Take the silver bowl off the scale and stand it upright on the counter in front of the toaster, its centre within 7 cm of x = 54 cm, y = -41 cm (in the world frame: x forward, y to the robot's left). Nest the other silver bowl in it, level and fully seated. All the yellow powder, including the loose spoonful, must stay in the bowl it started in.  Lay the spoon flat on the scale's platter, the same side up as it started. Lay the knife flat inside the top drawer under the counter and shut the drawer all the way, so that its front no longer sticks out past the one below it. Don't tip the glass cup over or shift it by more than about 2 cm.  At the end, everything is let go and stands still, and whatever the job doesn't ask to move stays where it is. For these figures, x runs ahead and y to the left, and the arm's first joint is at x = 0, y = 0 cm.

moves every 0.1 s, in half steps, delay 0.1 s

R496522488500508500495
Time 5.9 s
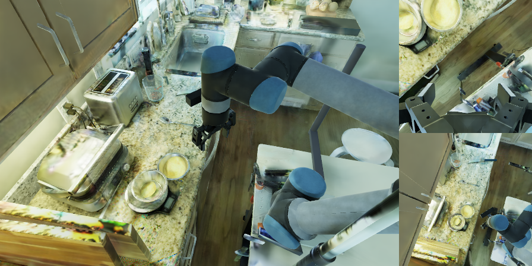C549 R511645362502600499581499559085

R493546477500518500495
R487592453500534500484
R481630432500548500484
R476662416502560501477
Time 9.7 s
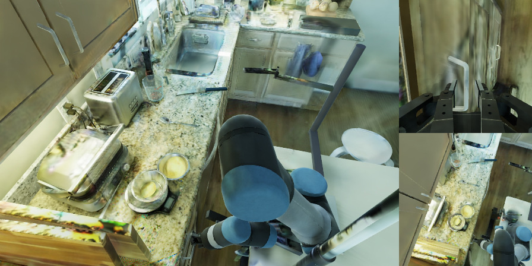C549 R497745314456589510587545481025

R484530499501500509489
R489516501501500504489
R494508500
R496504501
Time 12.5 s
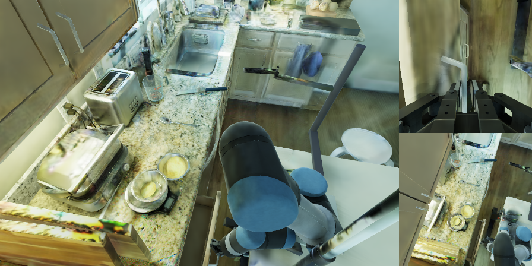C549 R521750308474596506594526479014

R514500496
R510502497
R507502498
R507502498
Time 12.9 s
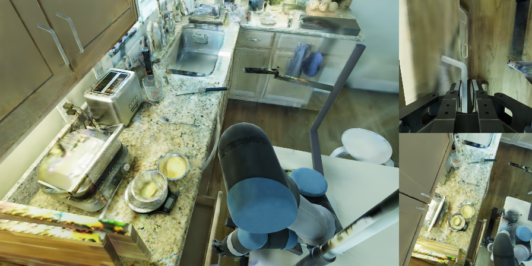C549 R522750308474597505594526479014

R504502499
hold
hold
hold
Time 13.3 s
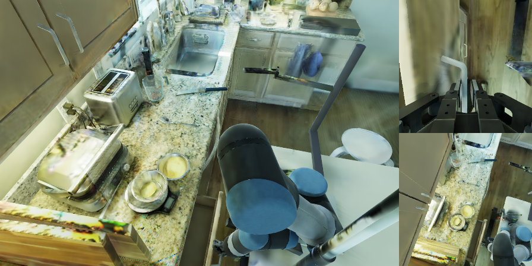C549 R523750307475597505594526479014

hold
R503482503500500494500
R507462504498500487500
R509446518495502477500
R510432531493504472500
R510422552491506463500
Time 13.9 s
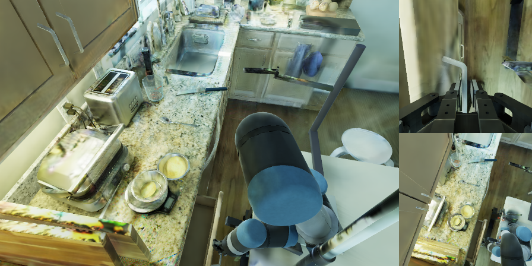C549 R524747308480598505595521479014

R509414571489508458500
R515404598497512453526
R522396622507516449526
R514400655523522451528
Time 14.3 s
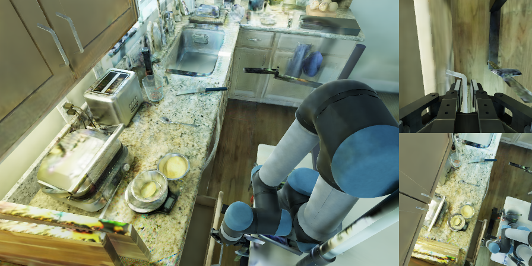C549 R525738316497600502597503475014

R505406683539528454528
R491420704546532459516
R480432717550534464500
R476442724543536473500
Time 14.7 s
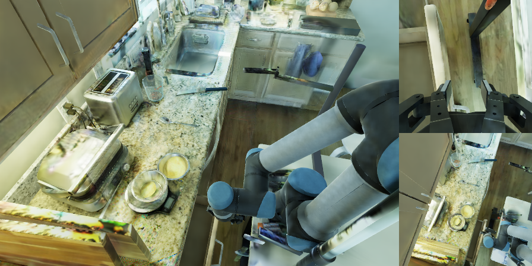C549 R527728336518597514593488464042

R474450728534536480500
R476454731525538488500
R479458732520538492500
R482458731514538496500
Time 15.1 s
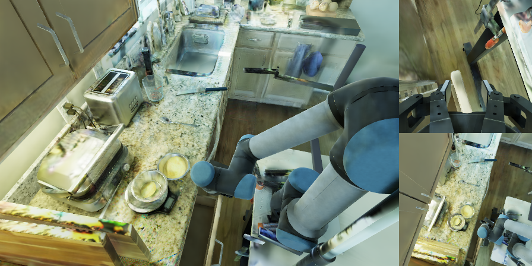C549 R524722362530592525585486449043

R484458731511538498500
R486458732511538499500
R485458734509540499500
R487460735508540501500
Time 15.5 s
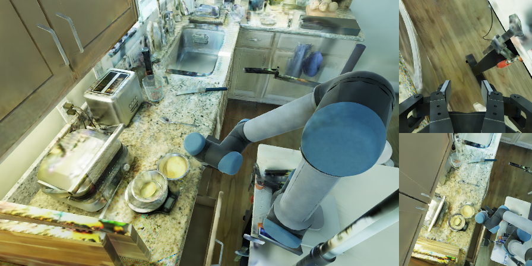C549 R522718389536590524576487436043

R487462735508540501500
R487464735508538501500
R485468734508538501500
R483472733508538501500
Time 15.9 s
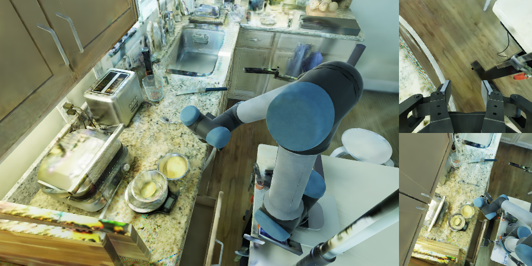C549 R520714416540589521564490424043

R483474733508538501500
R481476734508538501500
R481476734508538501500
R481476734508540501500
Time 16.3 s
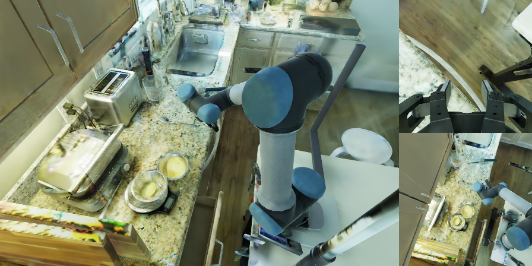C549 R517711443542589517551492415043

R481478733506540500500
R481478733506540500500
R481478733506538500500
R481478733508538501500
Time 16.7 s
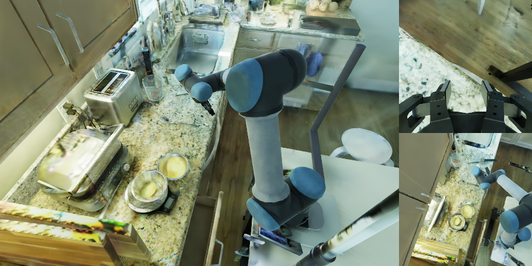C549 R514709470545589512537494407043

R481478733508538501500
R483478722508538501500
R483478714506536500500
R486480688506532500500
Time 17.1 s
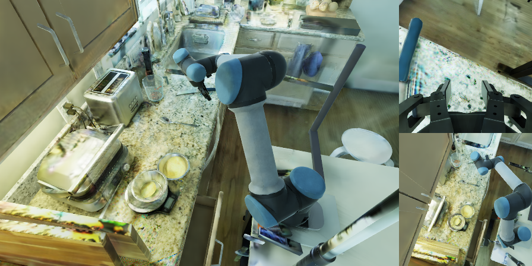C549 R511707498546588508522497402043

R490482666506528500500
R494486629504522499500
R495488600504516501500
R499492565502510501500
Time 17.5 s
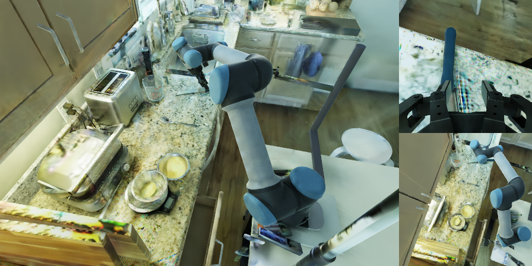C549 R509705518547588504510499401043

R501492540502506501500
R504494525
R504494514
R505494510
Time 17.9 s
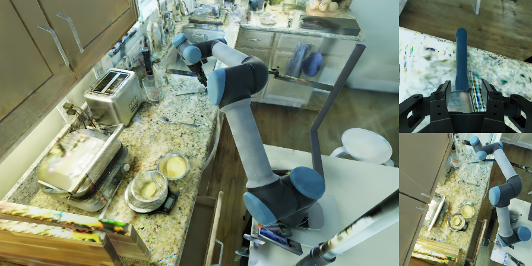C549 R509705523547588503507499400043

R504494508
R504494506
R505496504
R504498501
